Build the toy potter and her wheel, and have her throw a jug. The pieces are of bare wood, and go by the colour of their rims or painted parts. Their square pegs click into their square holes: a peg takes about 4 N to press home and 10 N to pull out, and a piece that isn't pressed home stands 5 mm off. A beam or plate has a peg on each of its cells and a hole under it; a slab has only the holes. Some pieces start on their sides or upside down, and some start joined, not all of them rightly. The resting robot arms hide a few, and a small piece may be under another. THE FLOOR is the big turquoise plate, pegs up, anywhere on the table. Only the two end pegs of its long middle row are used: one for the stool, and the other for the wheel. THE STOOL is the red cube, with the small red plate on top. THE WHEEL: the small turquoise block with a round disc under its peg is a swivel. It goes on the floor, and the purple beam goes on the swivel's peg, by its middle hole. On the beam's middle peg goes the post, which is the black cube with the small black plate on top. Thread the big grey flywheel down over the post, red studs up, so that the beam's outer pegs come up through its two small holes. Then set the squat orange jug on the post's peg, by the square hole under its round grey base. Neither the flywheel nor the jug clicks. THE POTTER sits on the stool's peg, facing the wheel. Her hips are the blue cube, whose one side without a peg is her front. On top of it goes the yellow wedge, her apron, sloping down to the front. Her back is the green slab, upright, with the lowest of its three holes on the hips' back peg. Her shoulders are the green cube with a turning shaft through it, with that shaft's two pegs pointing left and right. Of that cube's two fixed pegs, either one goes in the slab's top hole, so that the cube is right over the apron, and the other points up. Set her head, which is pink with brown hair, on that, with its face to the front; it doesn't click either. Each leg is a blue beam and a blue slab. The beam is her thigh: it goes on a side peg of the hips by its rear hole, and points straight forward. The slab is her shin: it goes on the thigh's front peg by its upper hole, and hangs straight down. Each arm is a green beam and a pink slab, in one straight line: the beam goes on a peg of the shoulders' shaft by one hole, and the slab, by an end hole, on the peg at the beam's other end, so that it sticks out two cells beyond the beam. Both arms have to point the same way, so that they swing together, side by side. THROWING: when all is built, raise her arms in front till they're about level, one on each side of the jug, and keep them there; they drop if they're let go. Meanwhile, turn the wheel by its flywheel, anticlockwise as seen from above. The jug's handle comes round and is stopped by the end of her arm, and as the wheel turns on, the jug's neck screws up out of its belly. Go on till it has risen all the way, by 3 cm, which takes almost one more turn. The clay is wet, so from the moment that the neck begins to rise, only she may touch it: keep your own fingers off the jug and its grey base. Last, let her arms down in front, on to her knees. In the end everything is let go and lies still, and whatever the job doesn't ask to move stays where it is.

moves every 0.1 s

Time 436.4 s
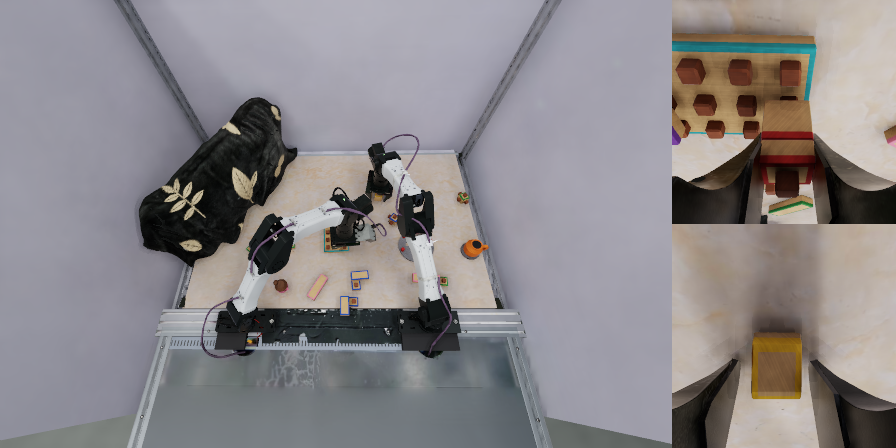C561 R533743415505598522598500480053 L487733358501600501504501400031

R504497502 L495537488493501505490
R504498502 L494536490493501505490
R504498502 L494535489493501505490
R504498502 L494534489493501505490
R504498502 L493533489493501506490
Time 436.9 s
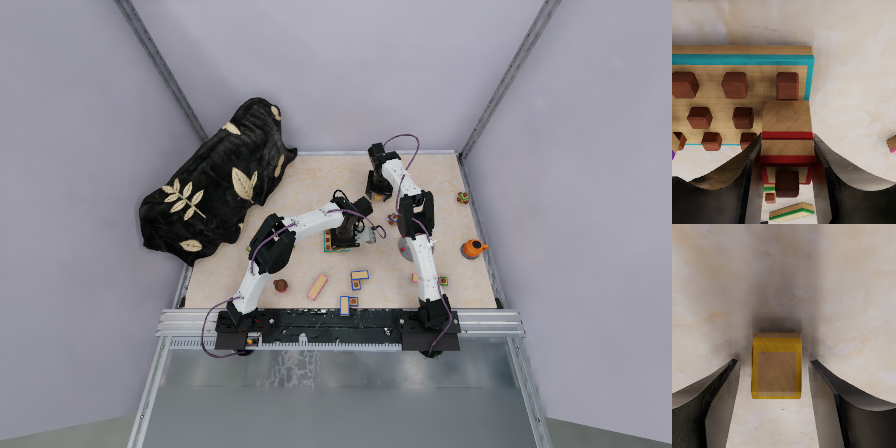C561 R533743415505597522598500480053 L487736357502600501503501400031

R504498502 L493533488492501506490
R503498502 L493533488492501506490
R502498502 L493533488492501506490
R501498501 L493533488492501506490
R500498501 L493533488492501506490
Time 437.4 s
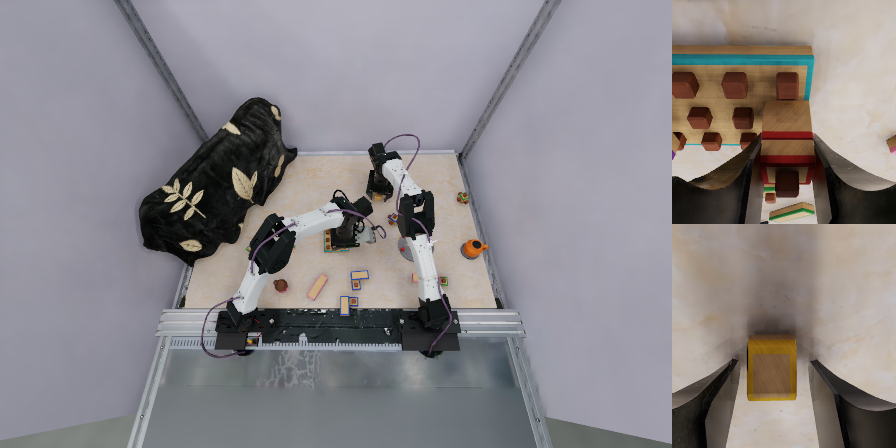C561 R534743415506597522597499478053 L487736357502600501503501400031

R500498501 L493533488492501506490
R500498501 L493533488492501506490
R500498501 L493533488492501506490
R500498501 L493533488492501506490
R500498501 L493533488492501506490
L493533488492501506490
L493533488492501506490
L493533488492501506490
L493533488492501506490
R500500499500500500460 L493533488492501506490
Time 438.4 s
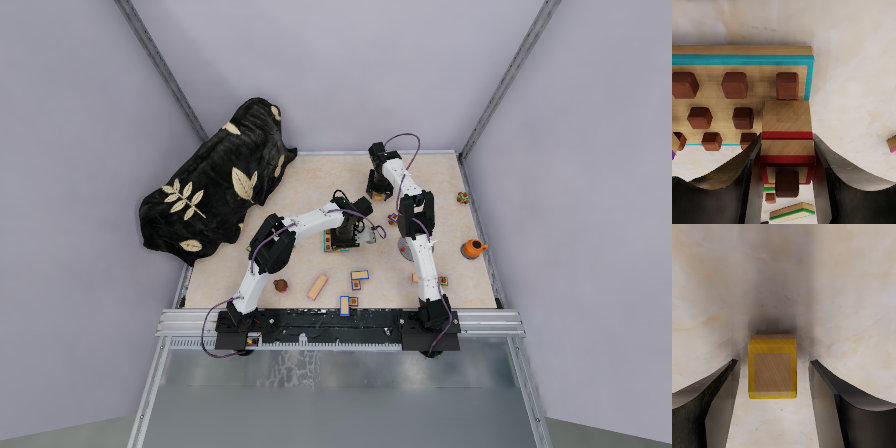C561 R534742416506597523597499477053 L487736357502600501503501400031

R500500499500500500460 L493533488492501506490
R500501499500500500460 L493533488492501506490
R500501499500499500470 L493533488492501506490
R500501499500499500470 L493533488492501506490
R500501499500500500470 L493533488492501506490
L493533488492501506490
L493533488492500506490
L493533488492501506490
L493533488492501506490
L493533488492501506490
L493533488492501506490
L493533488492500506490
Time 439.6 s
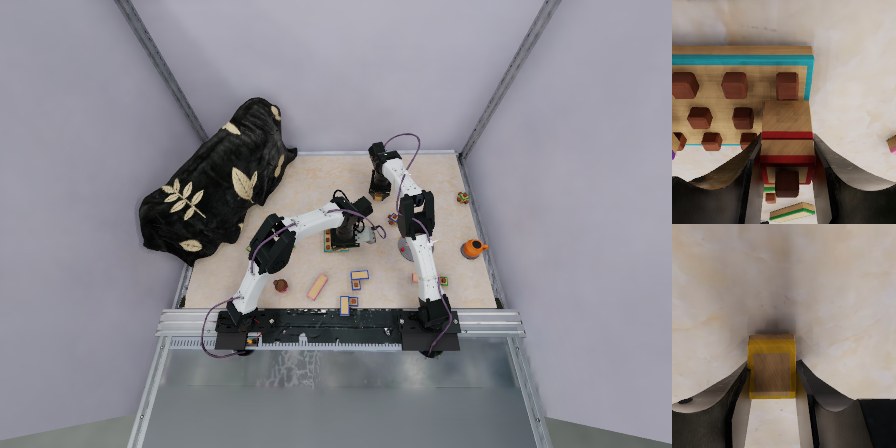C561 R534742415506597523597499477031 L487736357502600501503501400031

L493533488492500506490
L493533488492500506490
L493533488492501506490
L493533488492501506490
L493533488492500506490
L493533488492500506490
L493533488492500506490
L493533488492501506490
L493533488492501506490
L492535487492500506490
L492537487491500506490
L491540486491500507490
L490542485490500507490
L490543485490500507490
L490543485490500508490
L490544484490500508490
L489544484490500508490
L489544485490500508490
L490544484490500508490
L490544484490500508490
L489544484490500508490
L489544484490500508490
L489544484490500508490
L489544484490500508490
R501497496498499500490 L491536487492500506490
R502493493497499499490 L493528490494500505490
R502483493497500499490 L495516493496500503517
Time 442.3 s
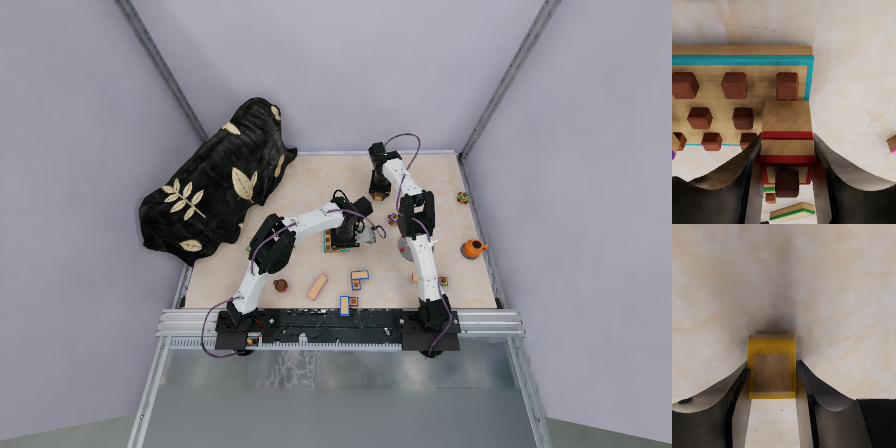C561 R534742415506597523597499477031 L488736357502600501503501400031

R502473493 L498505497499500501517
R503465494500502500490 L499503498499500501516
R503463496502503501490 L500498499500500500500
R508468484502510502490 L498495498499500501500
R512460478504516502490 L496493496
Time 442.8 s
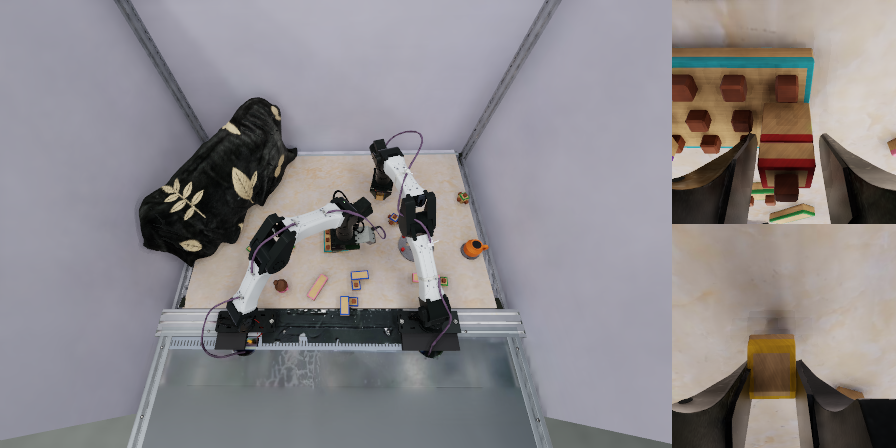C561 R536737410508598518596497473031 L487736357502600501503501400046

R517452469506521503490 L494482495498500502500
R518446474511524503490 L493472494498500503500
R519457472512525504490 L496461495499498502500
R520470469510525503490 L499454498501496500500
R517488472508521503490 L499455492504487497507
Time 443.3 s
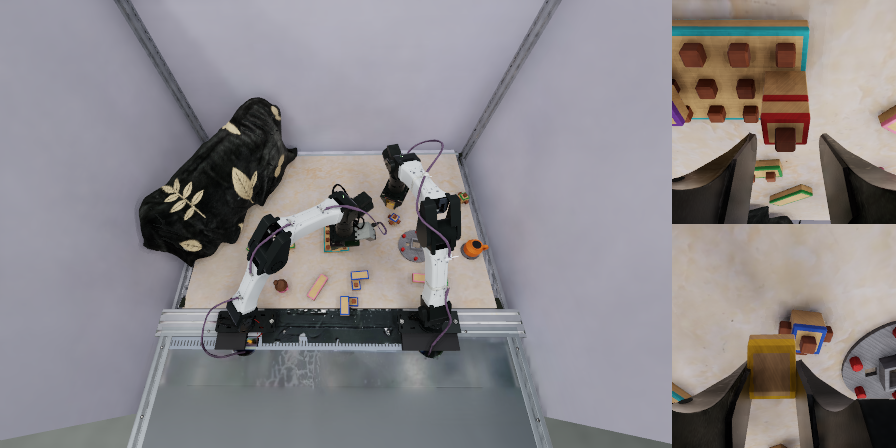C561 R544725393512598518586499448031 L487727357501600501504501400047

R514498478506518502490 L498458486506478495507
R508505489505511501490 L494464473507466493505
R504508496503506501490 L491472463507457491500
R500503504504503501490 L490489458506453488500
R499498507504501501490 L494501461507451486500
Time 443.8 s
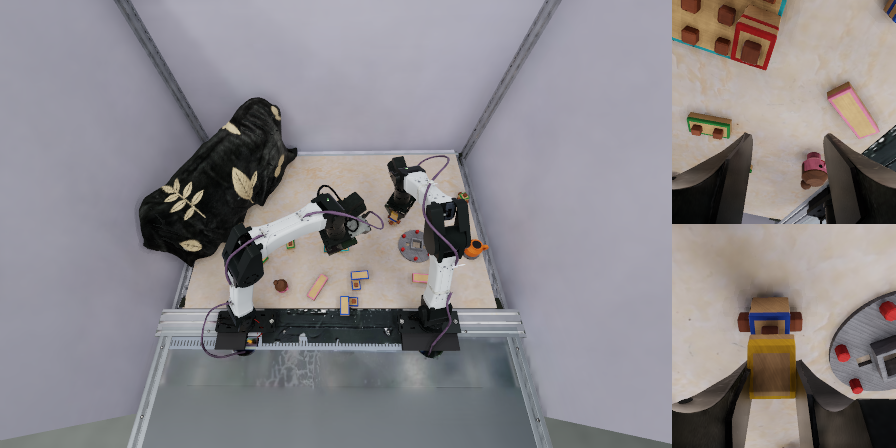C561 R547730386514598516579499439031 L482714345508599511541507409053

R499493508504501501490 L499518466506452484500
R499492507504501501490 L502531470506453482500
R499492505503501500490 L501540472504458483500
R500492504 L500543474504461484500
R500491504 L503538482503471488500
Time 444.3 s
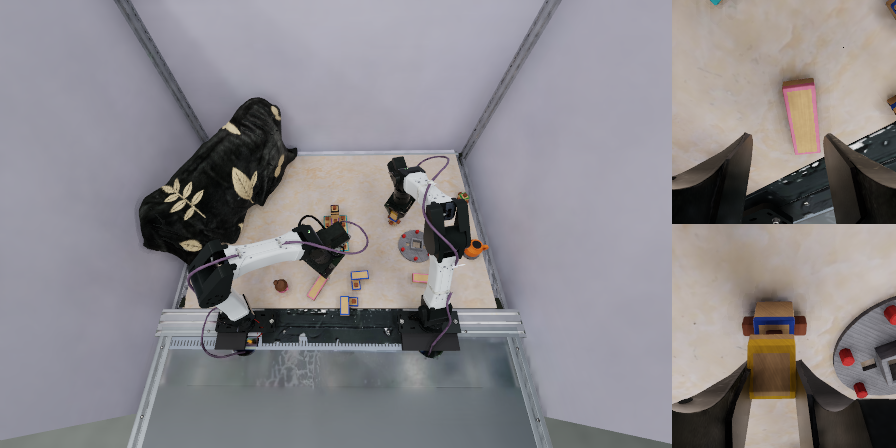C561 R547731386514597518579500438031 L475724331513597519576503435053

R500491504 L504534489502480491500
R500492504 L506524497501488495500
R500492504 L504518499501493498500
R500492504 L504510501501496499500
R500491504 L503508501501497500500
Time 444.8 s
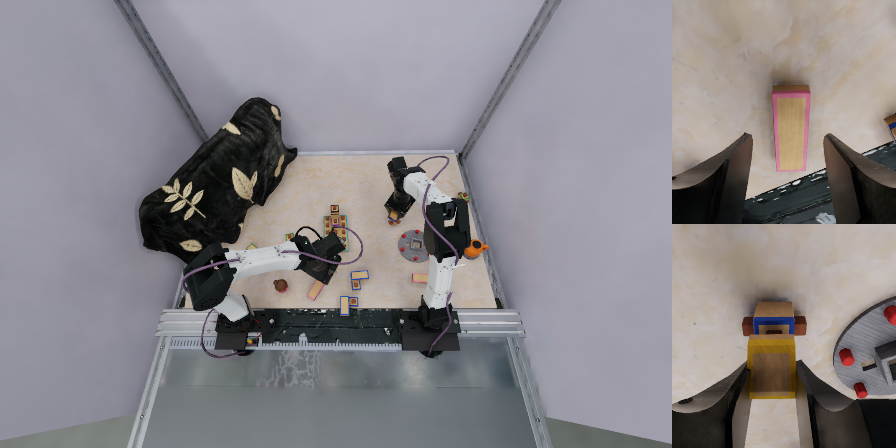C561 R547731386514597518579500438031 L474732327516596522584498446053

R500491504 L501508500
R500492504 L501508500
R500492504 L501508500
R500492504 L500508500
R500492504 L500508500
R500492504 L500508500
R500492504 L500508500
R499492504 L500508499
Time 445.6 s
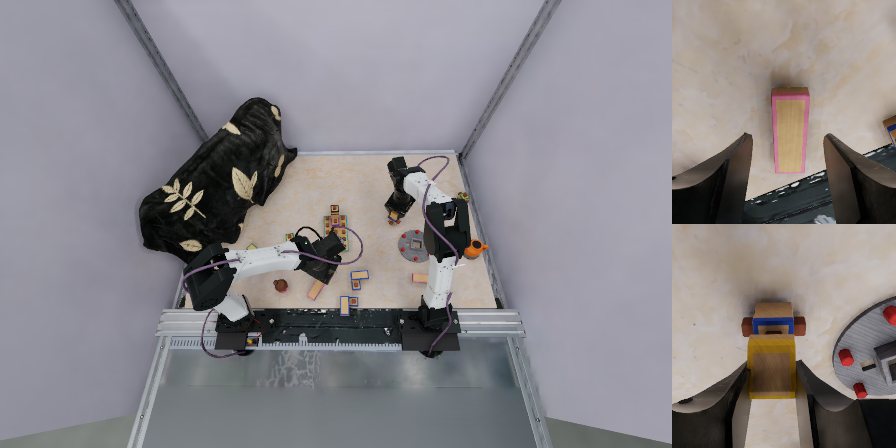C561 R547731387514597518579500438031 L475732327516596523585498447053

R499492503 L500507499
R499492503 L500506499
R500494502 L500506500
R500495502 L500506500
R500496502 L500506500
R499496502 L499506499
R499496502 L499506499
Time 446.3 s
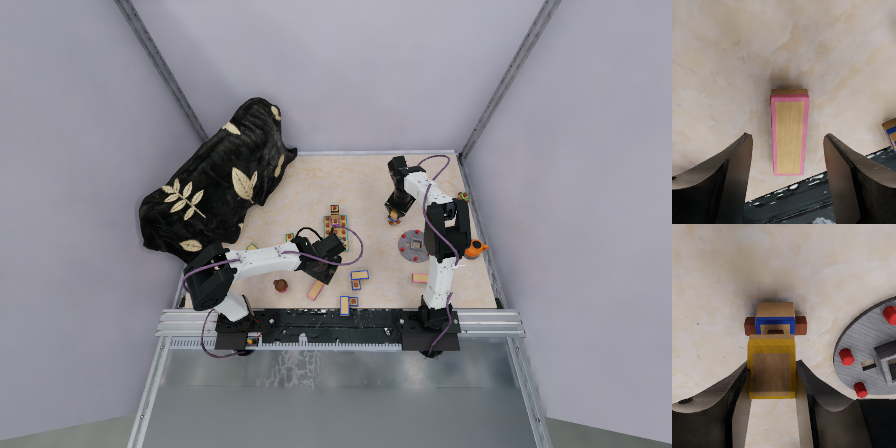C561 R547730387514597519579501438031 L475733327516596523585498448053

R499496502 L499506499
R500496501 L499505499
R500498500 L499505499
L499505499
L499505499
L499505499
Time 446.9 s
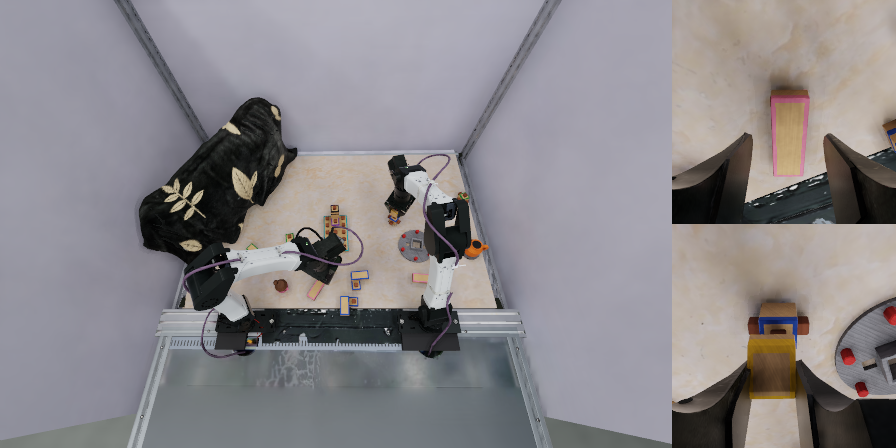C561 R547729388514597520578501438031 L475733327516596523585499448053

L499504499
L499502500
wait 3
R501501499 L500502500
R501502499 L501502500
R501504498 L502506500
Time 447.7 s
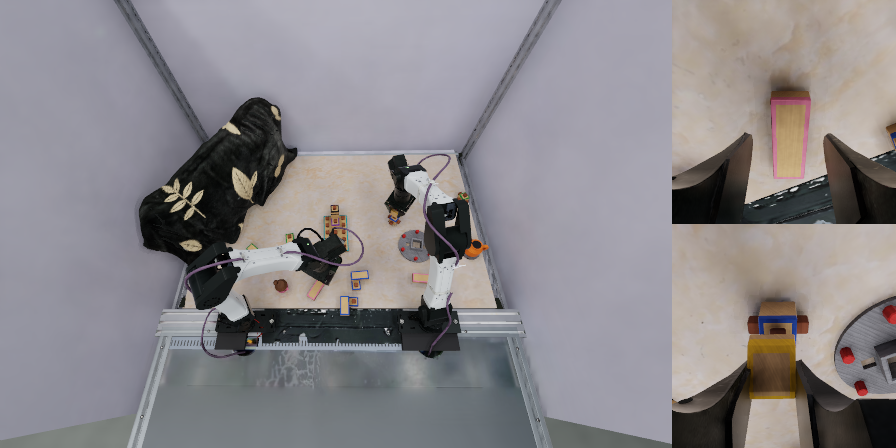C561 R547728388514597520578501438031 L475734327515596523586499448053

R501507498 L502509500500501500500
R501508498 L504512501
R501508497 L505512502
R501508497 L507510503501501498500
R501509496 L505509502
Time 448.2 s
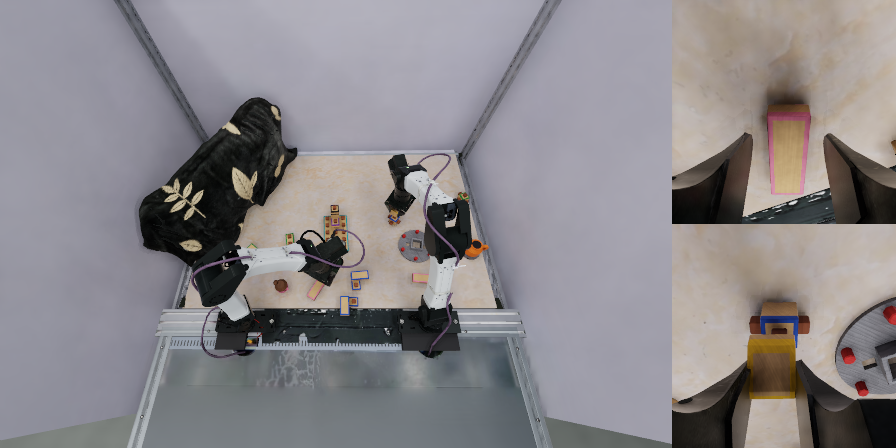C561 R547728388514597521578502438031 L476739327514596522586499448053

R501509496 L502508500500501499500
R501509496 L500508499
R501508496 L500507499
R501508496 L500506499
R501508496 L501504500
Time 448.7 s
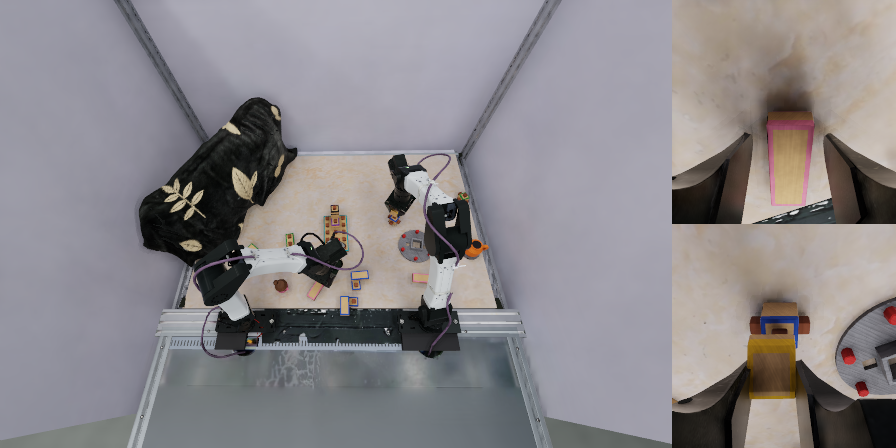C561 R547728388514597521578502438031 L475742327514596522586499448053

R501508496 L501502500
R501508496 L501501500
R501507497
R501505498
R501503500
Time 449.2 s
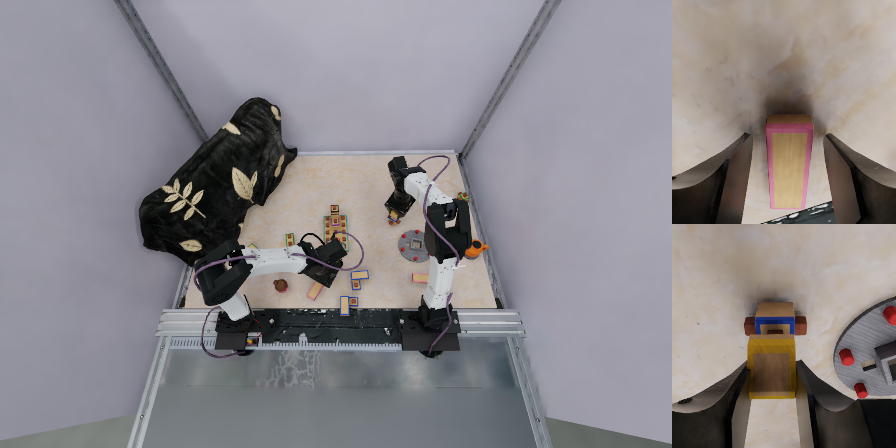C561 R547730387514597520578501438031 L475742327514596523586499448053

R501502500
hold
hold
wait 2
L500500500500501500460
L500500500500501500460
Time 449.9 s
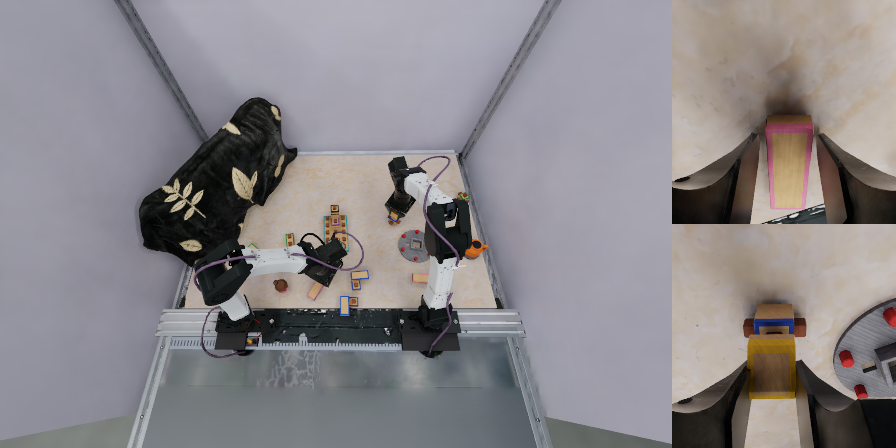C561 R547730387514597520578501438031 L475742327515596523585499448037

R500502500 L500500500500501500460
R500503499499499499490 L500500500499500500470
R500507498498499499490 L500500500499500500470
R500511498497499499490 L500500500499500500470
R501515497496499499490
R501519496494499498490
R501520496494499498490
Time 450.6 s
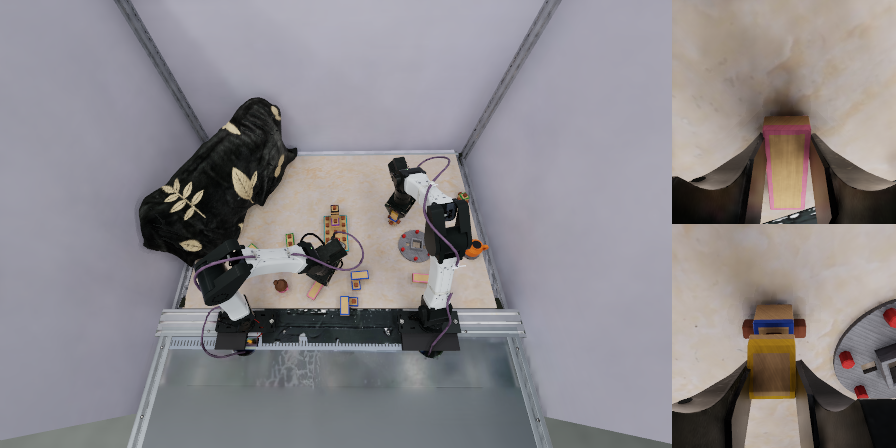C561 R547731387514597520578501438031 L475742327515596523585499448031

R500522495493499498490
R501522495493499498490
R501520494494499499490
R502521491493499499490
R502524488492499499490
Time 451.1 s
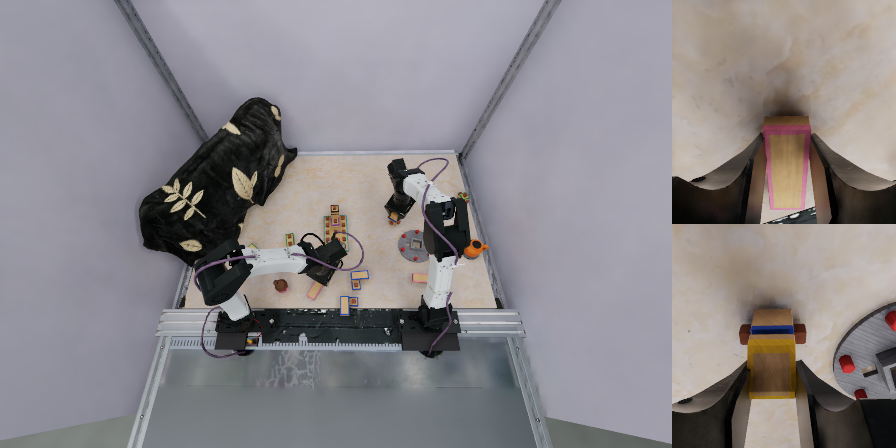C561 R547733386514597518578500438031 L475742327515596522585499447031

R501523488492499499490
R502526485491499498490
R502527483490499498490
R503528481489499498490
R503528480488499498490
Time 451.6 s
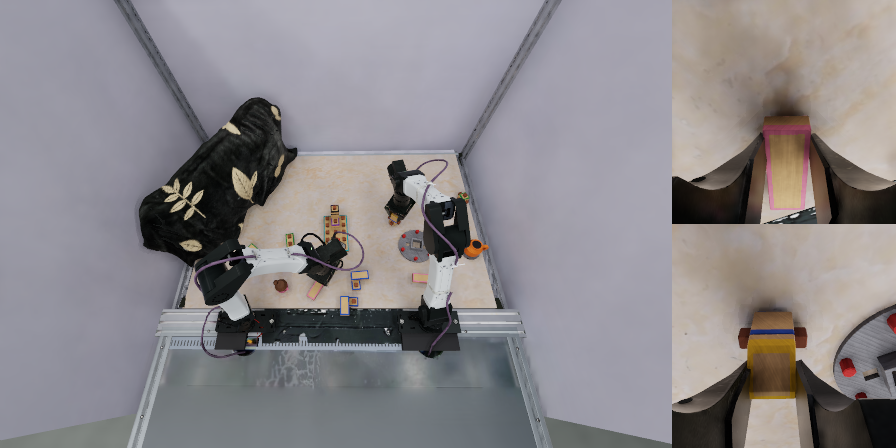C561 R547734386514597518578500438031 L475742327515596522585499447031

R503531478487499498490
R503533476487499498490
R503533476486499498490
R503533476486499498490
R503534476486499498490
R503534476486499498490
R503533476486499498490
R503534476486499498490
R503534476486499498490
R503533476486499498490
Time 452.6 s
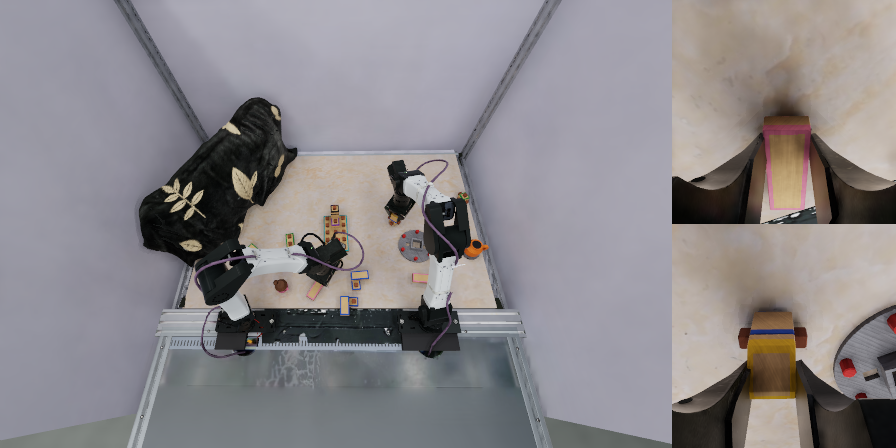C561 R547734386514597518578500438031 L475742327514597522585499447031

R503533476486499498490
R503533476486499498490
R503533476486499498490
R503527480488499498490 L498496499500500501490
R502521485491499499490 L495492497499500503490
R502509488493500499490 L494482497
R502496492496500499490 L495473499
R501485492496500499490 L492468512502493498490
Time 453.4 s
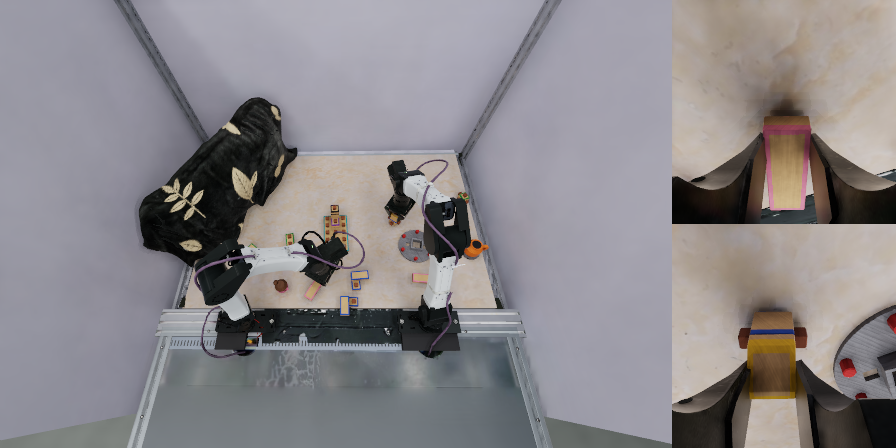C561 R548734386514597518578500438031 L473739326510598520585502447031

R500474493497499500490 L488465524503488495490
R488465490498496500490 L472469540504478494490
R476460490501492501490 L458474551504471495490
R456462482503486501490 L449479556504466496490
R438467474503480502490 L446481557504465496490
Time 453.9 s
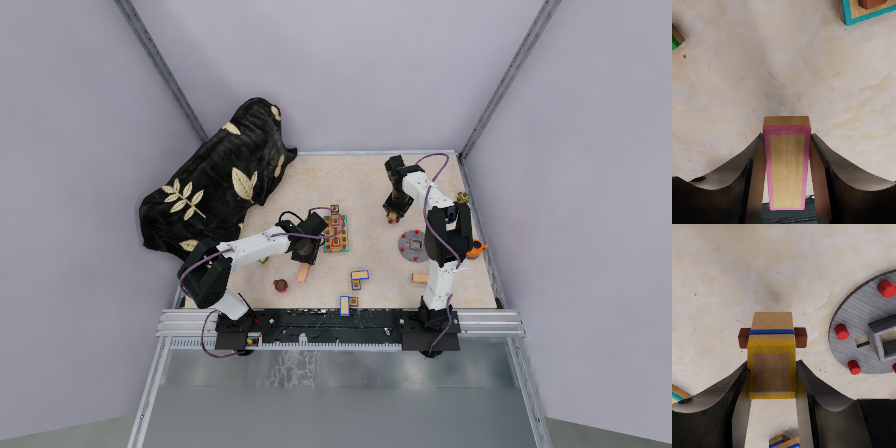C561 R542724382513597519582500443031 L460731343507597524597499477031

R428472464500476501490 L449483555505466496490
R428476457498475500490 L452483555506467496490
R432479455496476500490 L465491546507474497490
R433477458497476500490 L475499539507480497490
R430473463500477502490 L487510522504489499490
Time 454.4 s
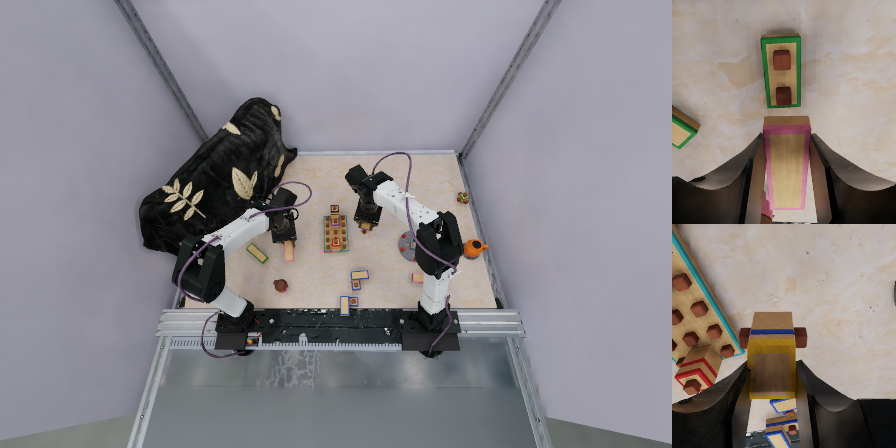C561 R514715368505597523596501473031 L443728360500596529599496514031

R427472466501476503490 L495515511502495500490
R435482469500479502490 L500511506502498500490
R444493471498481500490 L500508504
R465513478496487497490 L499506502
R479525485495492496490 L498506501
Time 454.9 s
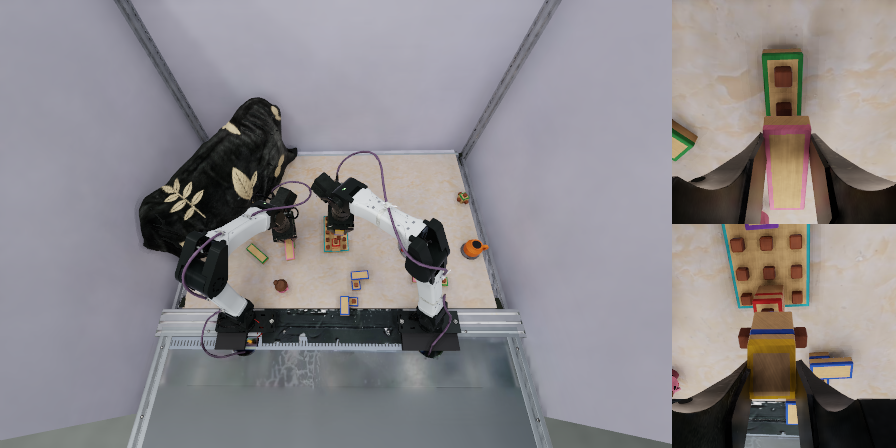C561 R491707358495596528600506497031 L444730362500596530599496515031

R490524492495495497490 L498506501
R494522496496497498490 L498506501
R494519496496497498490 L498506500
R494517497497498498490 L498506500
R494515497497498498490 L498506500
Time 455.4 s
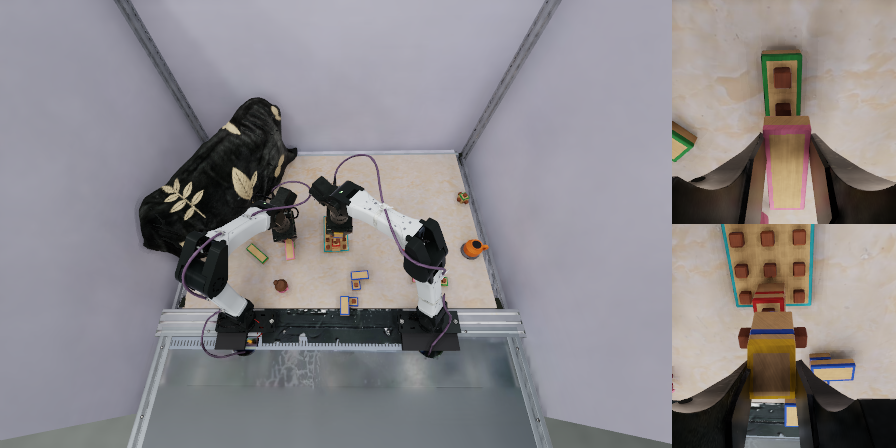C561 R491710358495596527600505498031 L444730362500595530599496515031

R494515497496498498490 L498506500
R495515496496498498490 L498506500
R495515496496498498490 L498505500
R495515496496498498490 L498503500
R495515496496498498490 L499501501
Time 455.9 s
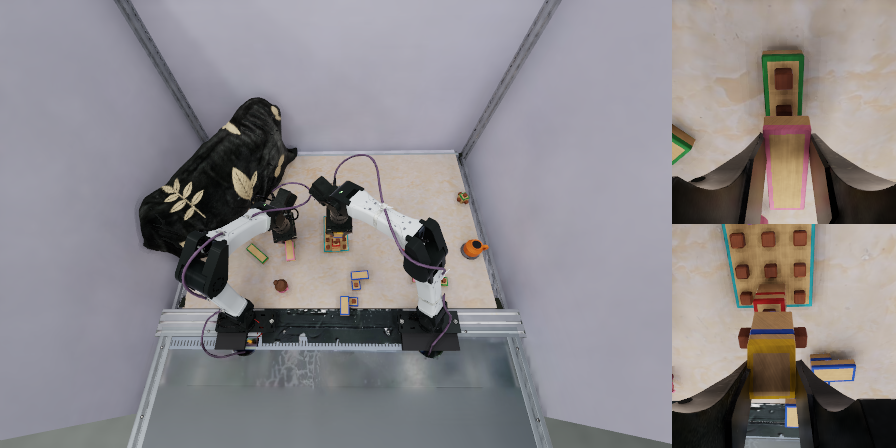C561 R491710358495596527600505498031 L444732362500595530599495516031

R495514496496498498490
R495513496497498498490
R495508496498498499490 L498501500
R495503496
R496502496
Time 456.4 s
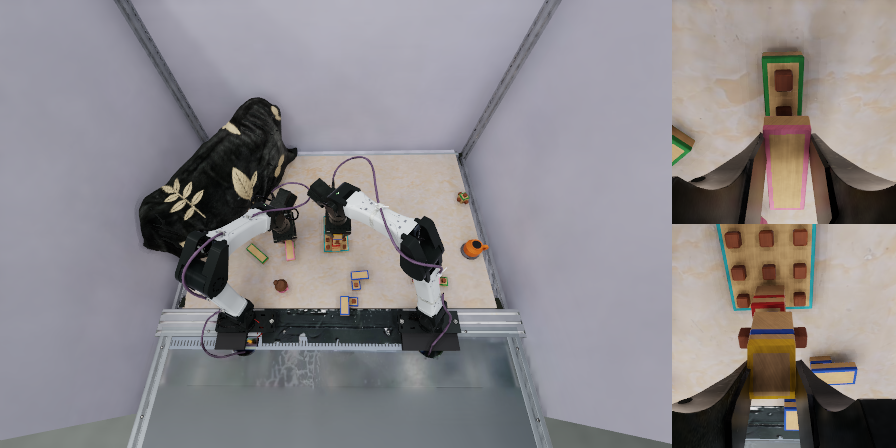C561 R490713357497597525600503498031 L444732362500595530599495516031

R497502497
R497502497
R497501497
R497501497
R497501497
R497501497
R497501497
R497501497
R498501497
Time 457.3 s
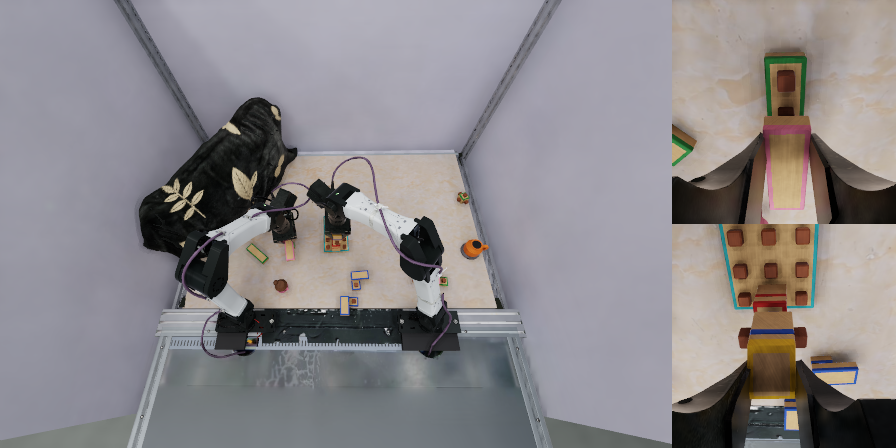C561 R490713357497597525600503499031 L443732362499595531599496516031

R498501498
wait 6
R499500500
R498500500500499499490
R498500500501498499490
R497500501501498498490
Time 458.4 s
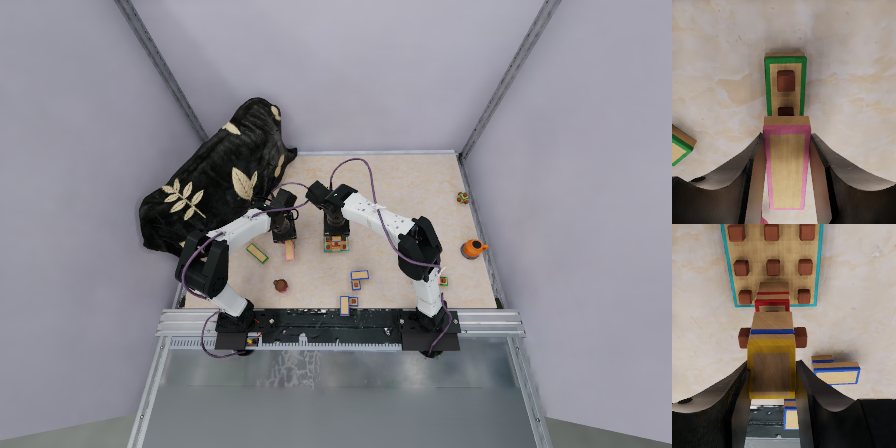C561 R489715356497597523600502501031 L443732362499595531599496516031

R498498501
R499497503
R501496503
R502495503
R502495503
R502495503
R502495503
R502495503
R501496503
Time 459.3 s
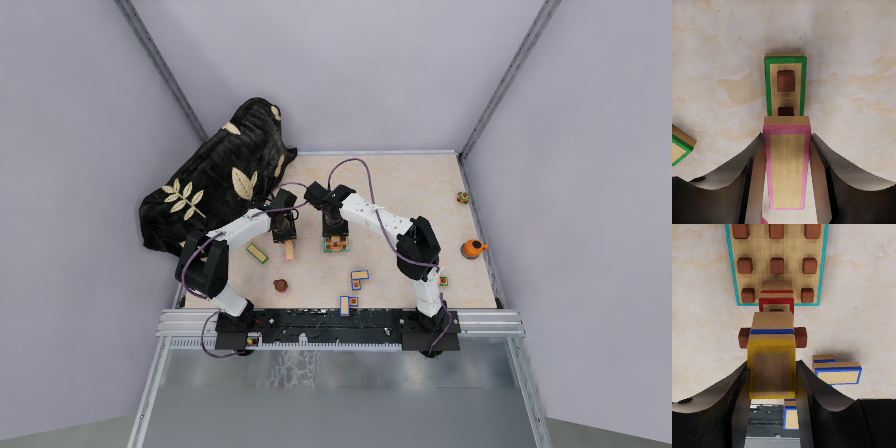C561 R488715356497597523600502502031 L443732362499595531599496516031

R502497503
R502498503
R502499502
R502499502
R502499503
R502499502
R502499503
R502499503
R502499503
R502499503
R502499503
R501499502
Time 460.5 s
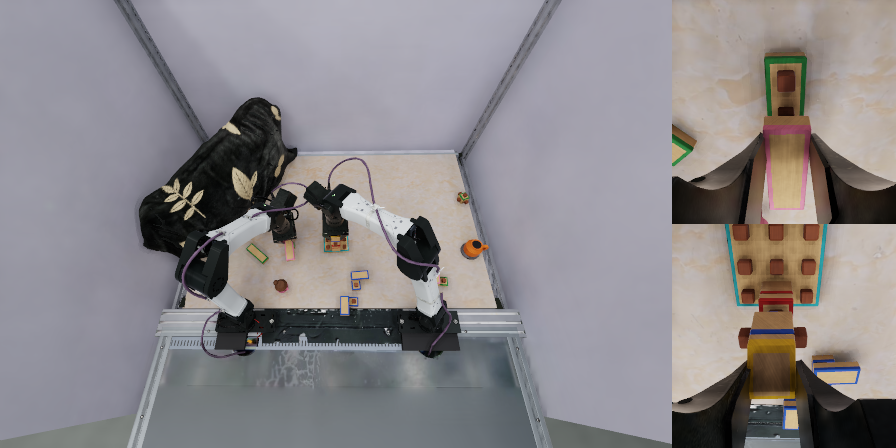C561 R488714356498597524600502502031 L443732362499595531599496516031

R501499502
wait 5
R501500501
R502502501
R502504502500500499490
R502508501500500498490
R502512501499500497490
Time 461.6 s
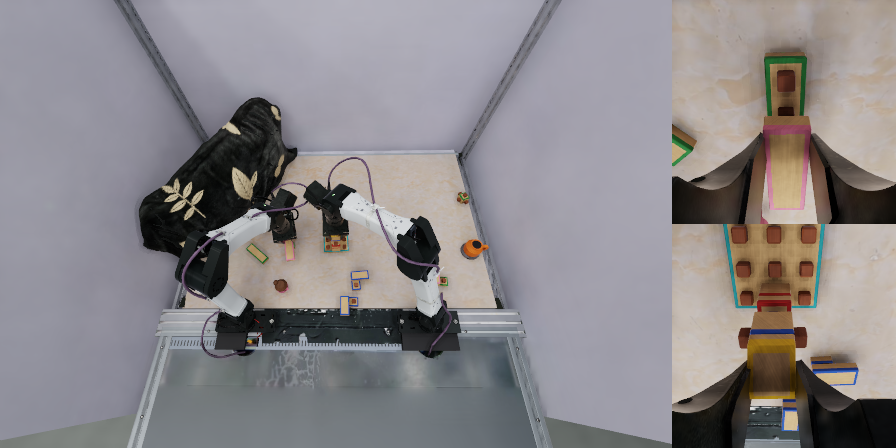C561 R489714357499597525600501502031 L443732362499595531599496516031

R502516501498500496490
R502519500497500496490
R501517500497500496490
R502516500497500496490
R503513499498500497490
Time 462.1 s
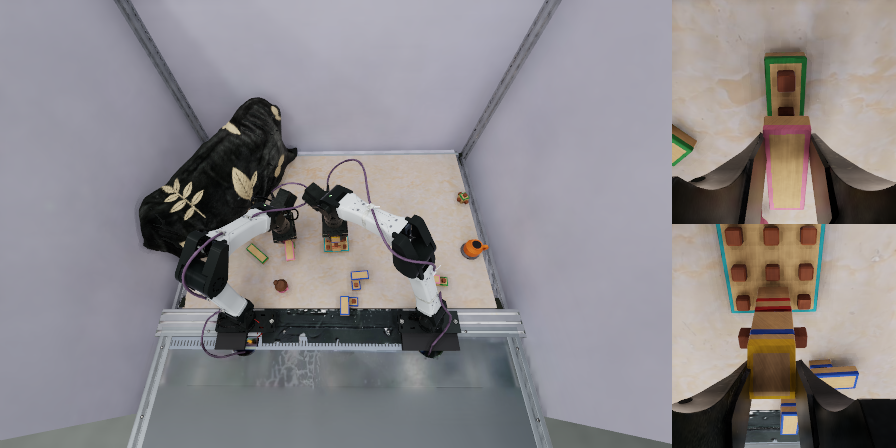C561 R489717357501597523600498502031 L443732362499595531599496516031

R504515497497500497490
R507519495496500496490
R508523493495500495490
R509525492495500495490
R510527491494500495490
R511528490493500494490
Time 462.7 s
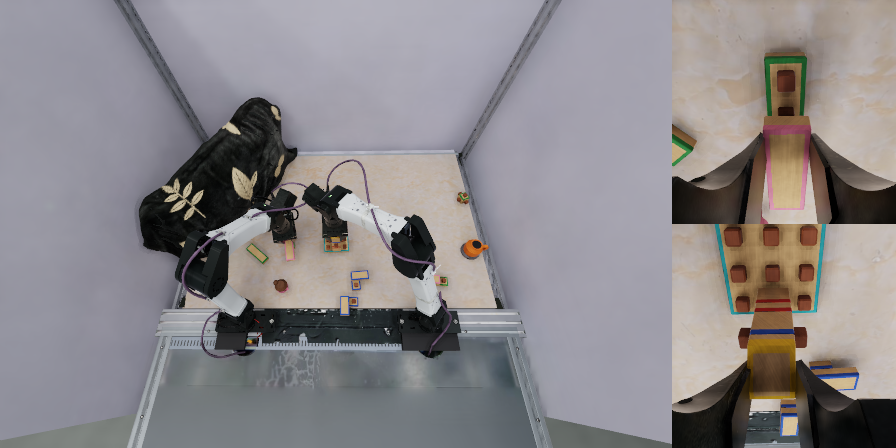C561 R489718357502597523600498502031 L443732362499595531599496516031

R513530489493500494490
R514532487492500493490
R514534486491500493490
R515535486491500492490
R515535486490500492490
